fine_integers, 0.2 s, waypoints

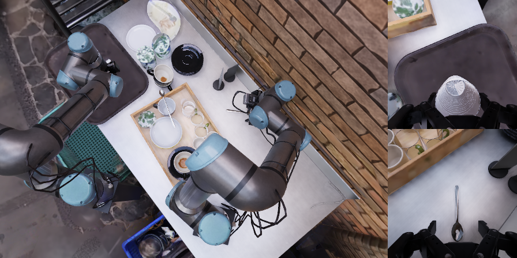R 517 -296 30, -4 26 -97, 99 14 -1, 88. L 487 363 80, 0 0 -100, -51 86 0, 87. Camera 94 -153 1291, 22 6 -97, 26 -96 0
51682,-29567,3007,-19213,-22112,-2481,8758,48695,36313,8020,-8388,30275,-37,8714

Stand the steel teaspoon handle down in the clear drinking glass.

51683,-29570,3015,-19205,-22123,-2483,8715,48651,36294,8158,-8385,30263,-44,8760
